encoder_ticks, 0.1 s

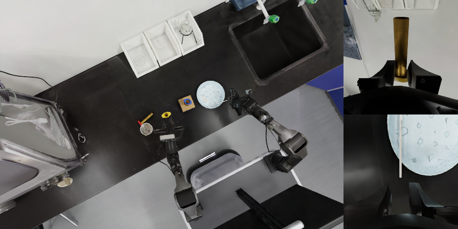R joints 13 120 -88 -5 46 113, 465 -208 71, 31 -3 -95, 94 -11 31, 21. L joints -7 120 -60 14 -63 -9, 547 195 210, 94 -33 12, 33 94 0, 20. Camera 461 208 1237, 8 -4 -100, -45 -89 0
2198,3418,1042,1990,2574,3329,21,1969,3419,1360,2204,1332,1950,20

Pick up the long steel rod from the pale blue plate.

2204,3447,1029,1988,2556,3335,20,1969,3419,1360,2204,1332,1950,0
